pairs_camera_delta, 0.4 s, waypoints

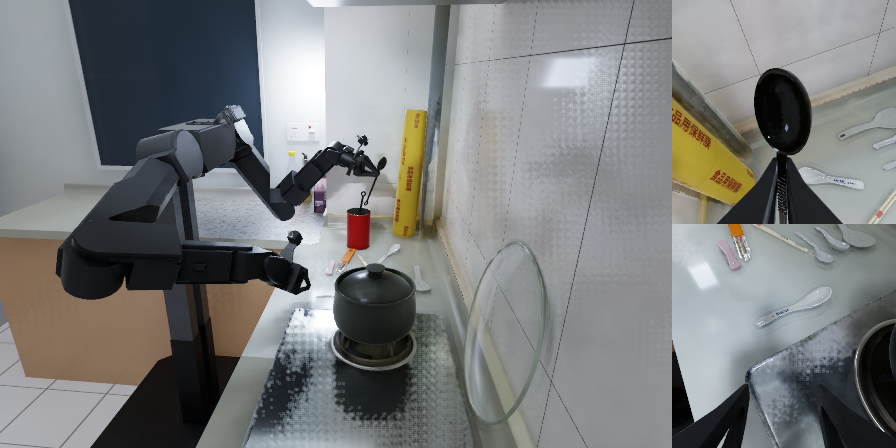R -93 149 1041, 44 40 80, 82 19 -54, 49. L 141 -178 1447, 88 47 -11, -37 50 -78, 6. Camera 614, 0 -94 -34

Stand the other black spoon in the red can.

R: position x=+0 y=+0 z=+0 rotation rx=-0.1 ry=+0.0 rz=+0.0 grip=+1 | L: position x=-46 y=-15 z=+10 rotation rx=-9.6 ry=-0.2 rz=-7.3 grip=-6
